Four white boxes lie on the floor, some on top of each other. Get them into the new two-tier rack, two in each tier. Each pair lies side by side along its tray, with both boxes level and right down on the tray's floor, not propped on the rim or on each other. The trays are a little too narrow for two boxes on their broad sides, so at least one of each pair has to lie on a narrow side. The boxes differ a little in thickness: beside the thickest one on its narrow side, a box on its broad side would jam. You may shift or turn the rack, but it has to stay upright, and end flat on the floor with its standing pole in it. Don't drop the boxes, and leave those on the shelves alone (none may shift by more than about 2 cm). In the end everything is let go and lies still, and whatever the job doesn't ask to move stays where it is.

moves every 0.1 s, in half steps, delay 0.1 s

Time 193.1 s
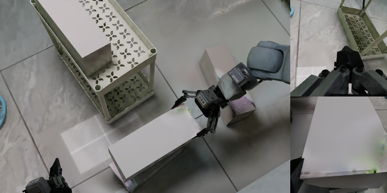C571 R526753312424550457450499587099e633654305 L440747289491546588588463529000e474683141

R571492522495514507490
R570492525496514509490
R568494525496514509490e522494475
R545500517498508504490e516502478
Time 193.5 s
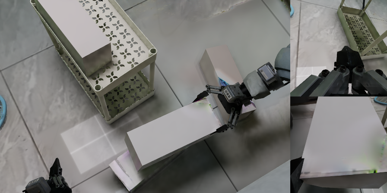C571 R540752316418544463458500591099e638650302 L440747289491546588588463529000e474683141

R543496523498510506490
R550488530496514509490
R570496534497516507490
R547500522498510504490
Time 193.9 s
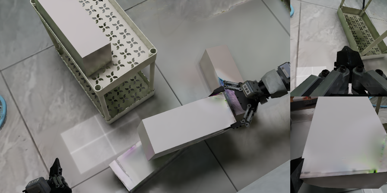C571 R551750321413539469466501594099e641650298 L440747289491546588588463529000e474683141

R537498531500512504490e509508480
R539488545499518506490e513518464
R554490558499524506490
R534494538500516504490
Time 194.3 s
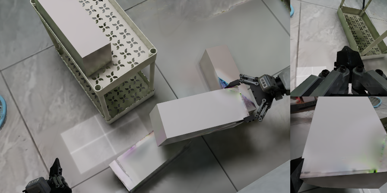C571 R560749328409536477476501597099e643651294 L440747289491546588588463529000e474683141

R522496544503516503490
R520490559504520506490e503516477
R529488575505526504490e503518477
R520492550503516503490
